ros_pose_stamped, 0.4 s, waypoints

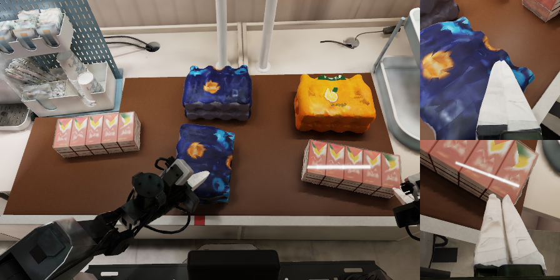R 217 -414 168, 75 2 -66, 24 -94 24, 0. L 261 56 200, 59 -69 -41, -76 -64 -2, 0. Camera -23 3 908, 47 4 -88, -1 -100 -6
right_pose: {position: {x: 0.2170, y: -0.4138, z: 0.1678}, orientation: {x: 0.898, y: 0.162, z: 0.405, w: 0.063}}
right_gripper: {position: 0.0000}
left_pose: {position: {x: 0.2613, y: 0.0561, z: 0.1999}, orientation: {x: 0.759, y: -0.358, z: 0.496, w: 0.222}}
left_gripper: {position: 0.0000}

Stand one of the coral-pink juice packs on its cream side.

right_pose: {position: {x: 0.2653, y: -0.4654, z: 0.1462}, orientation: {x: 0.872, y: 0.262, z: 0.403, w: -0.092}}
left_pose: {position: {x: 0.3323, y: -0.0894, z: 0.1597}, orientation: {x: 0.738, y: -0.421, z: 0.464, w: 0.254}}
